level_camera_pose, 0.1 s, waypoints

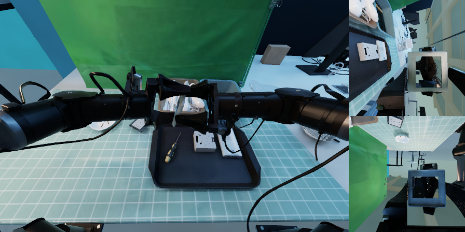R 29 217 241, -96 19 20, -18 8 -98, 87. L 14 213 239, 95 16 26, 20 -97 -12, 94. Camera 521, 2 73 68, 100 -2 0
R507554310404519520482508402087 L504553310595516526520403488094

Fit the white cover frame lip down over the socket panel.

R507554310404519520481508402080 L504554310595516528521403488081
